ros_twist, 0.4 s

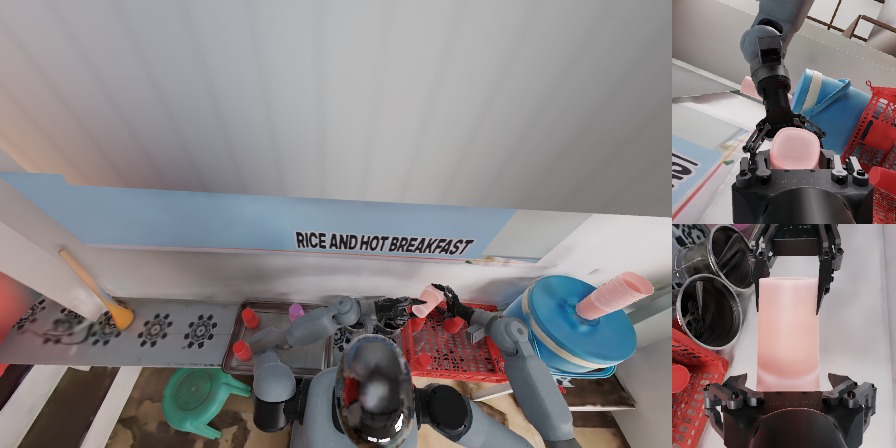R 388 -322 350, 68 51 -52, 49 21 85, 100. L 318 -269 377, 8 -100 3, -38 -6 -92, 59. Camera -77 78 1312, 65 0 -76, 3 -100 3

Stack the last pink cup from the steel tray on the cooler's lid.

right_twist: {linear: {x: 0.007, y: 0.005, z: -0.004}, angular: {x: 0.01, y: 0.01, z: -0.01}}
right_gripper: {position: 0.035}
left_twist: {linear: {x: 0.001, y: 0.000, z: -0.001}, angular: {x: 0.00, y: 0.00, z: 0.00}}
left_gripper: {position: 0.017}
